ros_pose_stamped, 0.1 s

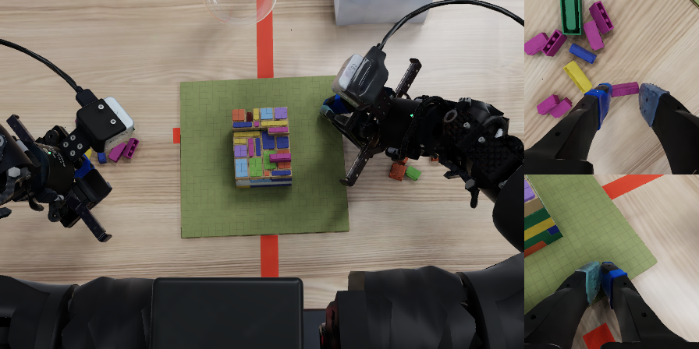R 318 -76 13, 42 67 -61, 85 -53 0, 0. L 227 189 39, 19 -24 -95, -79 -61 0, 23. Camera -15 -2 849, 29 1 -96, -3 -100 -1
right_pose: {position: {x: 0.3177, y: -0.0760, z: 0.0132}, orientation: {x: -0.784, y: -0.436, z: -0.386, w: 0.214}}
right_gripper: {position: 0.0000}
left_pose: {position: {x: 0.2273, y: 0.1894, z: 0.0385}, orientation: {x: 0.887, y: -0.434, z: 0.139, w: 0.070}}
left_gripper: {position: 0.0230}

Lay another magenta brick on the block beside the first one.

right_pose: {position: {x: 0.3176, y: -0.0761, z: 0.0131}, orientation: {x: -0.784, y: -0.436, z: -0.386, w: 0.214}}
left_pose: {position: {x: 0.2278, y: 0.1561, z: 0.0698}, orientation: {x: 0.915, y: -0.372, z: 0.147, w: 0.056}}
left_gripper: {position: 0.0125}
